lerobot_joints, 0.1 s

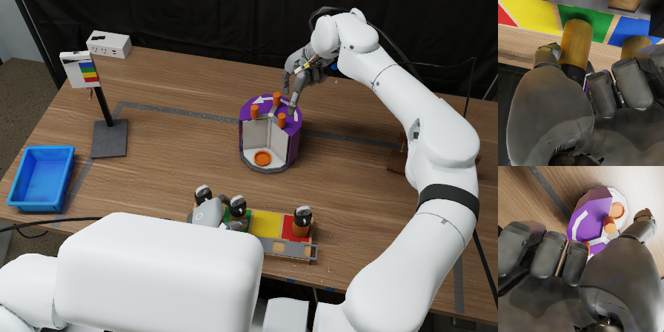R joints 32 -31 -88 -70 -1 -6 56, 651 -77 238, -32 1 -95, -94 -16 31, 94, tips -35 -103 244, -34 -217 244, -3 -139 141, 17 -141 135, 35 -148 125. L joints 78 9 49 -127 60 67 15, 398 26 79, 43 -37 -82, 64 77 0, 38, tips -62 142 224, -62 193 226, -30 149 127, -9 151 124, 10 157 116. Camera -168 -104 1093, 58 10 -81, 17 -98 0
{"right_j1.pos": 32.3, "right_j2.pos": -31.2, "right_j3.pos": -88.4, "right_j4.pos": -69.9, "right_j5.pos": -0.7, "right_j6.pos": -6.3, "right_j7.pos": 55.6, "right_grip.pos": 99, "right_thumb_x.pos": -35.1, "right_thumb_y.pos": -103.0, "right_thumb_z.pos": 243.7, "right_index_x.pos": -33.5, "right_index_y.pos": -217.5, "right_index_z.pos": 244.2, "right_middle_x.pos": -3.2, "right_middle_y.pos": -139.2, "right_middle_z.pos": 141.4, "right_ring_x.pos": 16.9, "right_ring_y.pos": -140.9, "right_ring_z.pos": 134.9, "right_little_x.pos": 34.9, "right_little_y.pos": -147.6, "right_little_z.pos": 124.7, "left_j1.pos": 78.3, "left_j2.pos": 9.4, "left_j3.pos": 49.4, "left_j4.pos": -126.8, "left_j5.pos": 59.9, "left_j6.pos": 66.6, "left_j7.pos": 14.9, "left_grip.pos": 39, "left_thumb_x.pos": -62.0, "left_thumb_y.pos": 142.1, "left_thumb_z.pos": 223.8, "left_index_x.pos": -62.3, "left_index_y.pos": 193.2, "left_index_z.pos": 225.8, "left_middle_x.pos": -30.0, "left_middle_y.pos": 149.4, "left_middle_z.pos": 127.3, "left_ring_x.pos": -9.1, "left_ring_y.pos": 151.3, "left_ring_z.pos": 124.2, "left_little_x.pos": 10.4, "left_little_y.pos": 157.1, "left_little_z.pos": 116.0}

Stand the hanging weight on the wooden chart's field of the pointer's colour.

{"right_j1.pos": 32.3, "right_j2.pos": -31.2, "right_j3.pos": -88.4, "right_j4.pos": -69.9, "right_j5.pos": -0.7, "right_j6.pos": -6.3, "right_j7.pos": 55.6, "right_grip.pos": 100, "right_thumb_x.pos": -35.1, "right_thumb_y.pos": -103.4, "right_thumb_z.pos": 243.8, "right_index_x.pos": -33.2, "right_index_y.pos": -216.7, "right_index_z.pos": 244.5, "right_middle_x.pos": -3.2, "right_middle_y.pos": -139.2, "right_middle_z.pos": 141.4, "right_ring_x.pos": 16.9, "right_ring_y.pos": -140.9, "right_ring_z.pos": 134.9, "right_little_x.pos": 34.9, "right_little_y.pos": -147.6, "right_little_z.pos": 124.7, "left_j1.pos": 78.0, "left_j2.pos": 9.7, "left_j3.pos": 49.6, "left_j4.pos": -127.0, "left_j5.pos": 59.1, "left_j6.pos": 66.8, "left_j7.pos": 15.5, "left_grip.pos": 0, "left_thumb_x.pos": -62.0, "left_thumb_y.pos": 142.1, "left_thumb_z.pos": 223.8, "left_index_x.pos": -62.0, "left_index_y.pos": 192.3, "left_index_z.pos": 225.7, "left_middle_x.pos": -30.0, "left_middle_y.pos": 149.4, "left_middle_z.pos": 127.3, "left_ring_x.pos": -9.1, "left_ring_y.pos": 151.4, "left_ring_z.pos": 124.1, "left_little_x.pos": 10.4, "left_little_y.pos": 157.1, "left_little_z.pos": 116.0}
